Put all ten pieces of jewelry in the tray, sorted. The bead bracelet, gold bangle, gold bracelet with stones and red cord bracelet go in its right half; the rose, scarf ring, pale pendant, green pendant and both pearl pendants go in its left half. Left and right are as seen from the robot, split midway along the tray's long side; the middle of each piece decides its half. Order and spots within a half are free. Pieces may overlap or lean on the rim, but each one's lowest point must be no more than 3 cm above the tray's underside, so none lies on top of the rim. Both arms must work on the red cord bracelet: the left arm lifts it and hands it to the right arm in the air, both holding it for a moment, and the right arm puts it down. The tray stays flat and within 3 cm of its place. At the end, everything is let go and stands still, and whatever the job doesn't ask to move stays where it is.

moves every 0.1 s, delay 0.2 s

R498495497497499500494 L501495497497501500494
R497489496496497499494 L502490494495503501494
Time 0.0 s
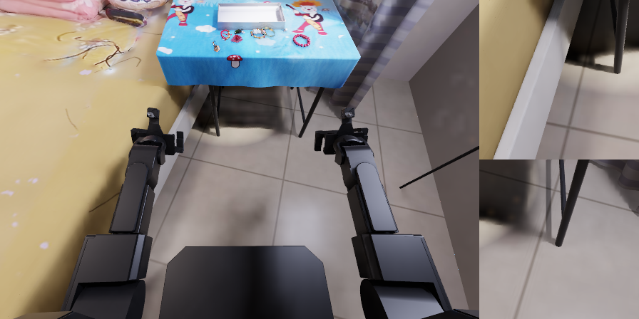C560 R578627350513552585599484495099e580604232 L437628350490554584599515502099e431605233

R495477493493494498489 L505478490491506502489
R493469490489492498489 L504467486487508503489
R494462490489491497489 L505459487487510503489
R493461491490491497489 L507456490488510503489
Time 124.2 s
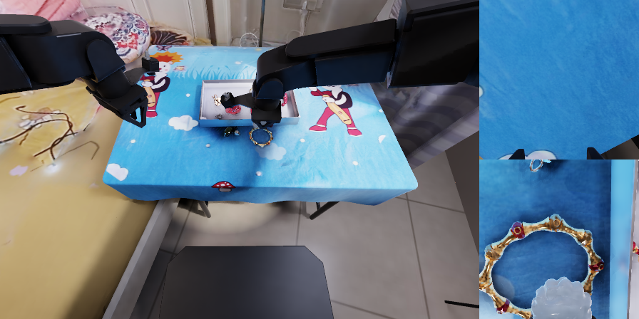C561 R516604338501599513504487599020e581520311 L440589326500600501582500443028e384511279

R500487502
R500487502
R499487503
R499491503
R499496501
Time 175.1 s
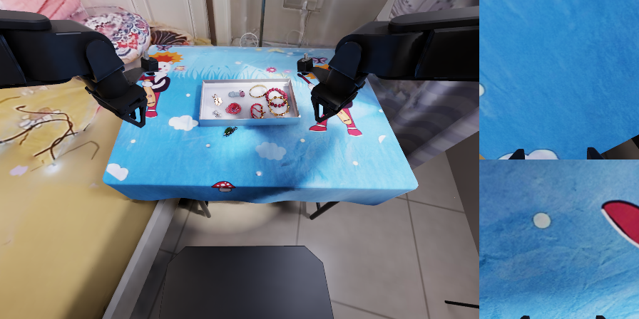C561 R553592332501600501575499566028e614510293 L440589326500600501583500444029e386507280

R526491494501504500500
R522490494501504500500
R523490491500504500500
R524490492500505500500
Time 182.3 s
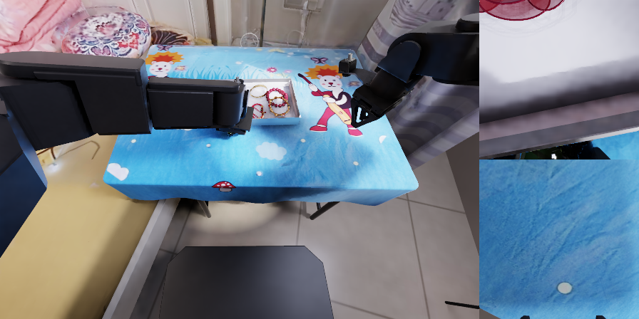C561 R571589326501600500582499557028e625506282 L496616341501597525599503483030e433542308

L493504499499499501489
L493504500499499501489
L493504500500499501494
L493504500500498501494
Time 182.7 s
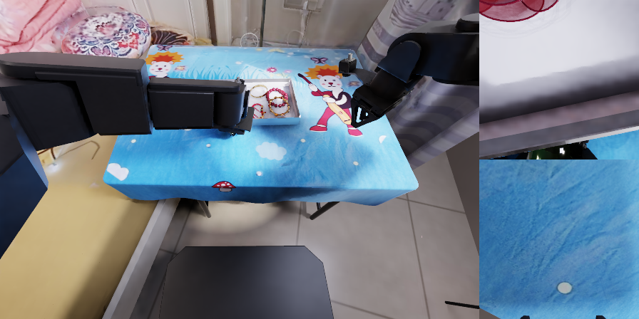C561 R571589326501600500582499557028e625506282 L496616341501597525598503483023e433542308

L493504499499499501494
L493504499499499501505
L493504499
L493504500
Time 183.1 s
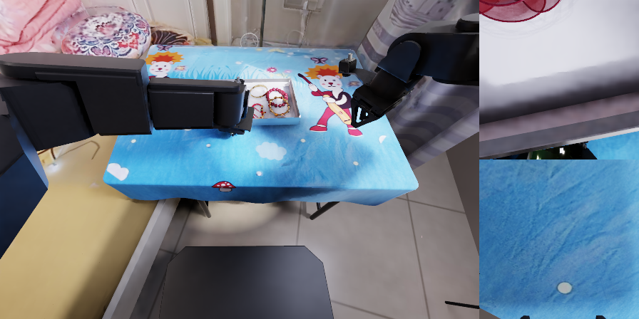C561 R571589326501600500582499557028e625506282 L496616341501597525599503483023e433542308

L493504499
L493504499
L493504499
L493504499
L493504499
L493504499
L494498499
L494492499
L495478500
L497465500
L501459506
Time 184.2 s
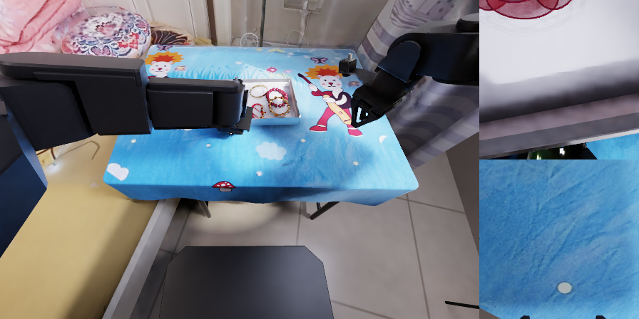C561 R571589326501600500582499557028e625506282 L493615340499597523599505486023e432540308

L504463506
L500473510
L497477515
L493481524
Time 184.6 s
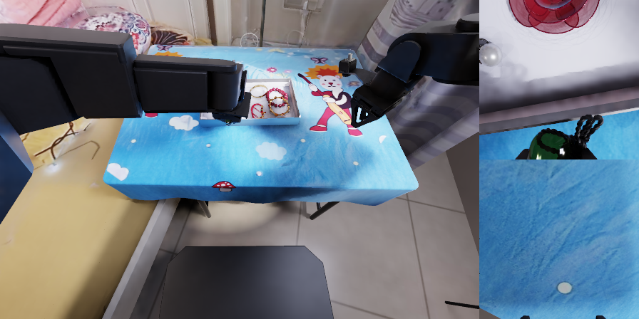C561 R571589326501600500582499557028e625506282 L493604343499597524599505485023e431533310

L490484531
L486489537
L485491540
L486493537501497501500
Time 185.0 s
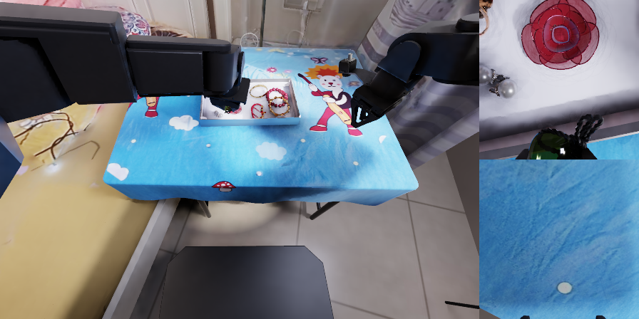C561 R571589326501600500582499557028e625506282 L492600352501597524598504482023e430528310

L488493537e506497502
L490493538e508499502
L494494538
L493499533
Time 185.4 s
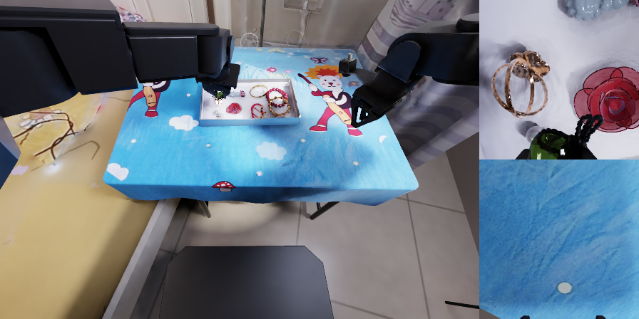C561 R571589326501600500582499557028e625506282 L486599366499597524598505483023e431527311

L493500533
L494504530
L494509526
L497516517
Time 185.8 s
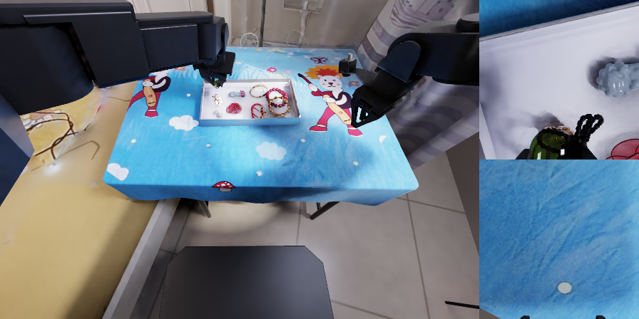C561 R571589326501600500582499557028e625506282 L483601376499597524598505483023e435528311

L499518510
L502511505
L503507503
L505506503
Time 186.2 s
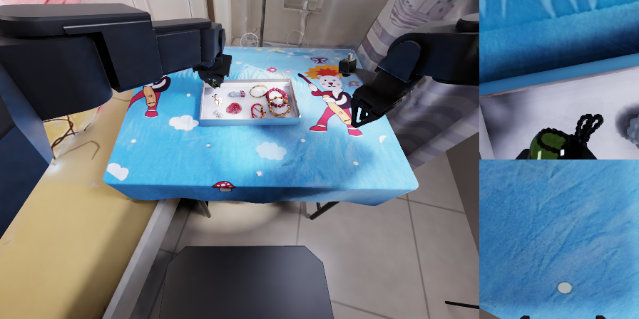C561 R571589326501600500582499557028e625506282 L481608381499597523599505485023e440531312

L505508501
L506508500
L505505501
L505501502
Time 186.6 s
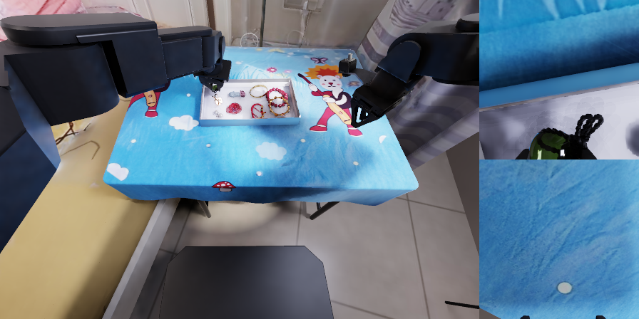C561 R571589326501600500582499557028e625506282 L480612381499597524599505485023e442534312

L505502501
L506504501
L506505501
L506501501500501500514
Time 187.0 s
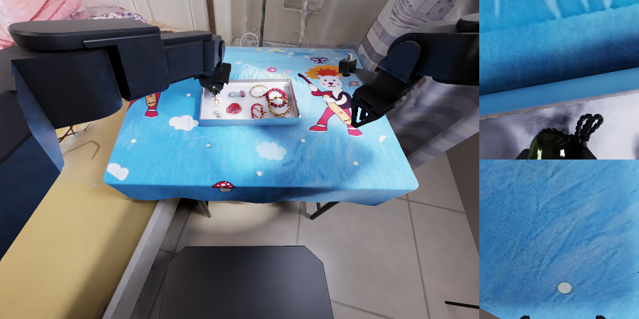C561 R571589326501600500582499557028e625506282 L480614382499597524599505486023e442535312

L505498501500501500513
L506498501500501500510e501503499
L506498501e500503499
L508498499
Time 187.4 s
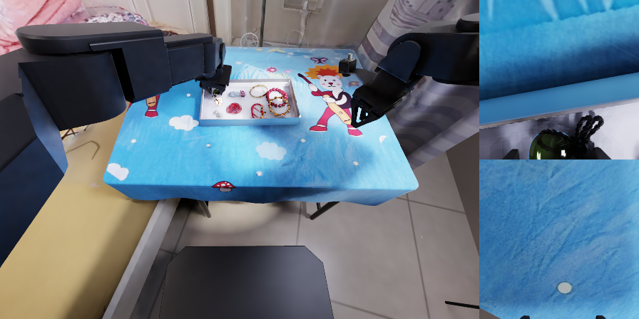C561 R571589326501600500582499557028e625506282 L480615383497597525599507485034e443536312

L508498498
L508498498
L508498499
L508498499
L508498499
L508498499
L508498498
L508498499
L508498499
L508498499
L508498498
L508498499
L507498499
L507498499
L506498499
L507498499
L507498499
L507498499
L506498499
L506498499
L505498499
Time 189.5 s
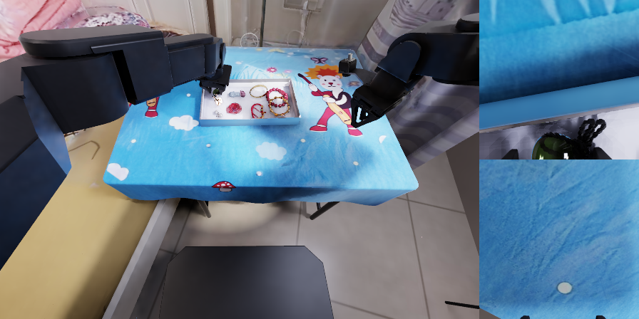C561 R571589326501600500582499557028e625506282 L480615383498597524599506485034e443537312

L504498499
L504498499
L504498500
L503498500
L503498500
L503498500
L503498500
L503493500
L503488500
L502474501
L503463502
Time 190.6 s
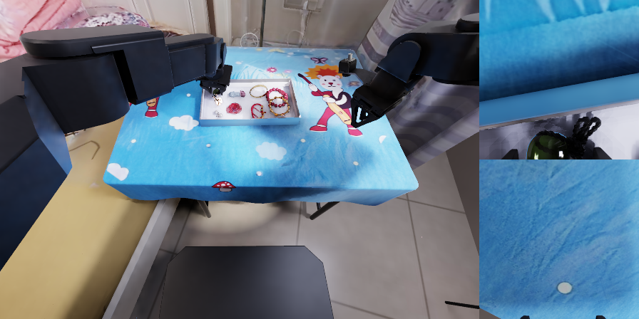C561 R571589326501600500582499557028e625506282 L481615382498597524599506485034e443536312

L500455505503502499495
L498457505502503499495
L496468496499506499500
L495473492498507500500
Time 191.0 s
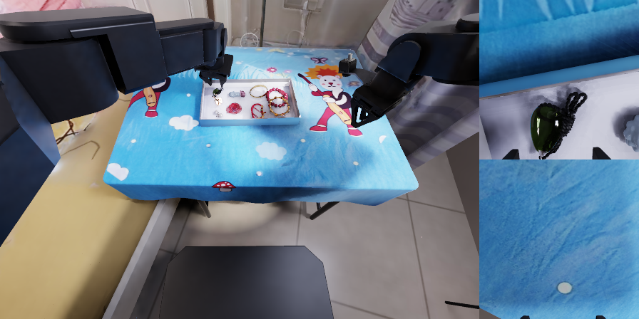C561 R571589326501600500582499557028e625506282 L481604381498597523599506484030e439531312

L491477487497507500500
L490478484498508500500
L485482477497508501500
L482485472497508501500
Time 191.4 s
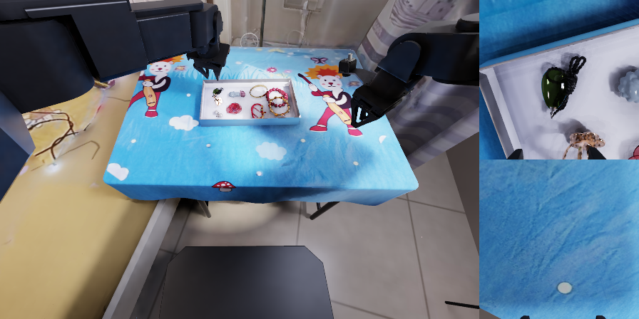C561 R571589326501600500582499557028e625506282 L479596377500598519597504475030e431526311

L482488469497508500500e463491487
L482490466497508500500
L486491472499506500500
L486492472499506500500
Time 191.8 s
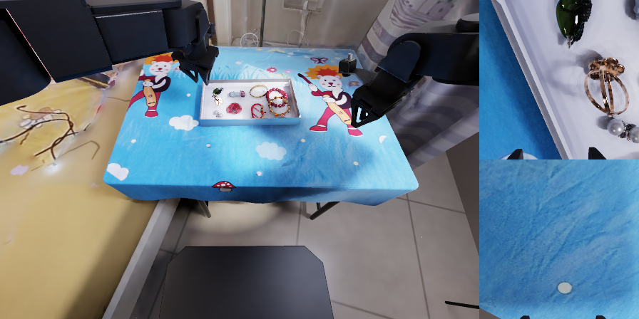C561 R571589326501600500582499557028e625506282 L471594365501599513594503466030e420523307

L485491470499506500500
L479491467498506501500
L486492479499504501500
L488492480500505501500
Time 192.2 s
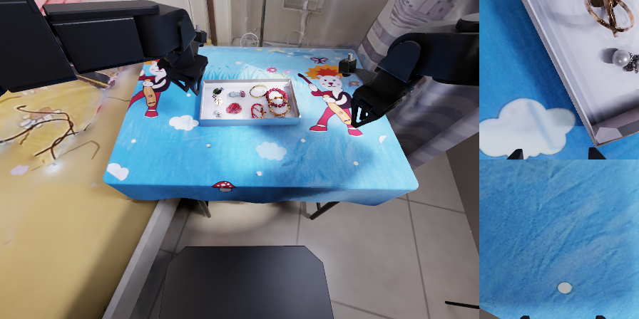C561 R571589326501600500582499557028e625506282 L465593354502600509592501461030e410521302

L486492474499506501500e481482487
L479491466499506501500e474480481
L483491479499503501500
L488493478499504500500
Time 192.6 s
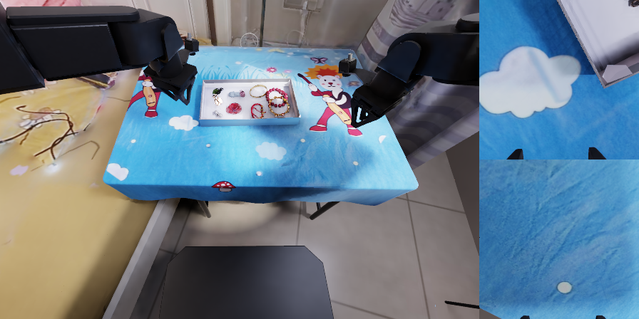C561 R571589326501600500582499557028e625506282 L459591345501600507589502455030e402519297

L488494475498505500500
L483493472499505500500
L485494480500503501500
L491494483499504501500e491486491
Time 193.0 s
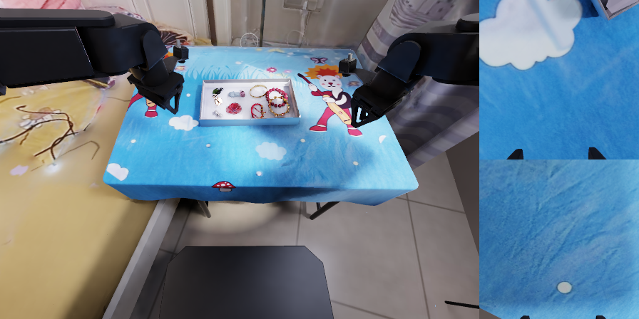C561 R571589326501600500582499557028e625506282 L454591336502600504587501451030e396516292

L493494486499505501500e494484493
L491493488499503500500
L492495489499502500500
L494496490
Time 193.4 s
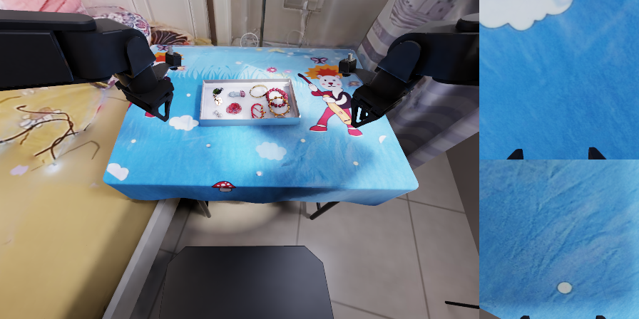C561 R571589326501600500582499557028e625506282 L451590331501600503585501447030e392513288

L496495492499502500500
L495495493
L494495493500502500500e497487495
L494495492e497486496
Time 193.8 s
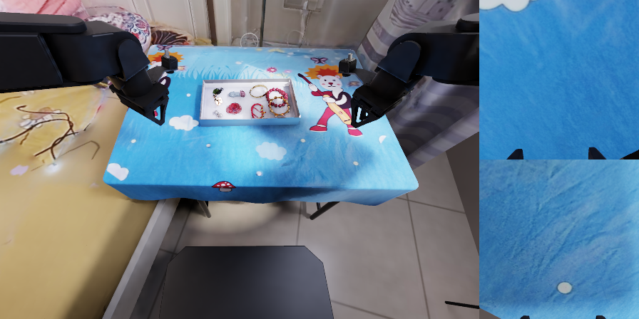C561 R571589326501600500582499557028e625506282 L450590328501600501584500445030e390512286

L496494495
L498496497
L499497497
L499497497
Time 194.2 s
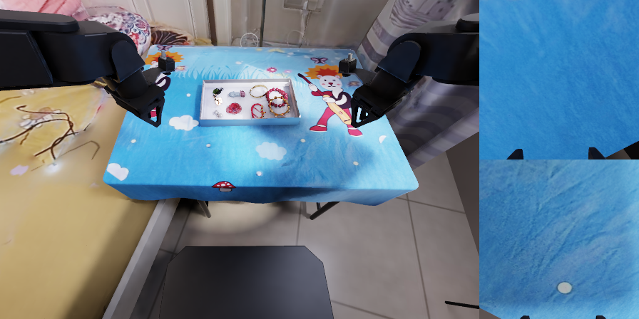C561 R571589326501600500582499557028e625506282 L449589327500600501583500444030e390509285

L499497498
L499497498
L499497498
L499497498
L499497498
L499497499
L499498499
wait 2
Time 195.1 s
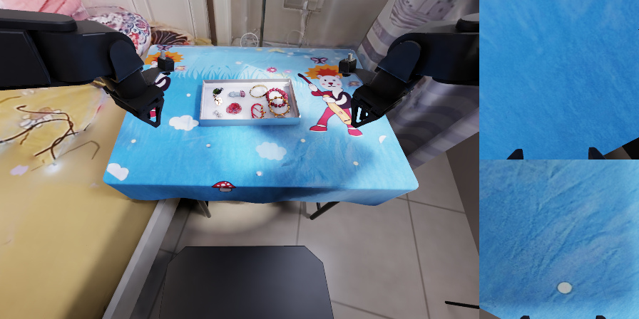C561 R571589326501600500582499557028e625506282 L448589326501600501583500444030e390509285

hold
hold
hold
hold
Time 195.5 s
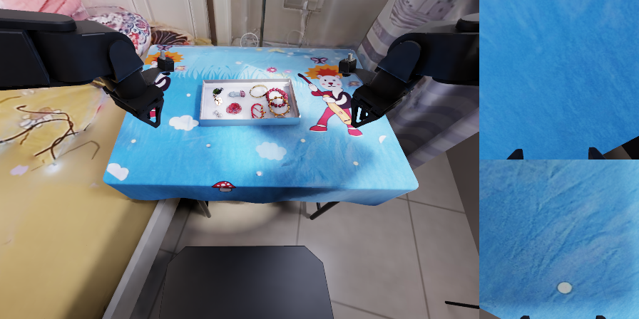C561 R571589326501600500582499557028e625506282 L448589326501600501582500443030e389509285

hold
hold
hold
hold
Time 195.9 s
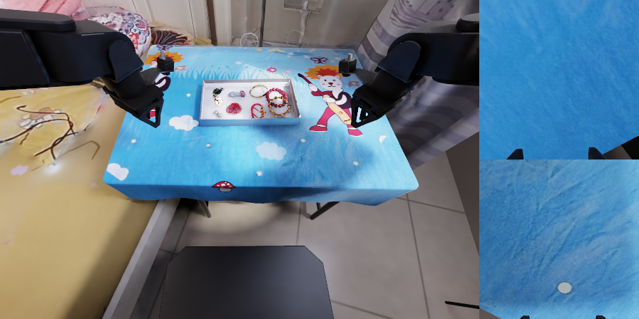C561 R571589326501600500582499557028e625506282 L448589326501600501582500443030e389509285

hold
hold
hold
hold
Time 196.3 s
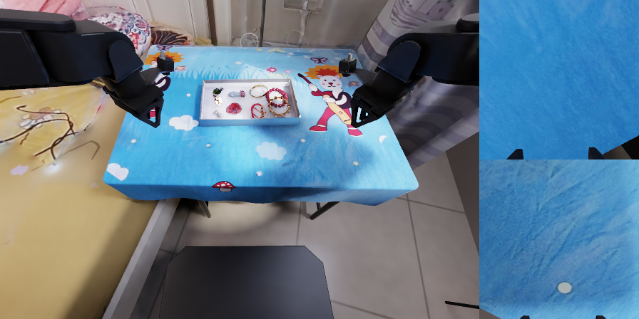C561 R571589326501600500582499557028e625506282 L448589326501600501582500443030e389509285

done
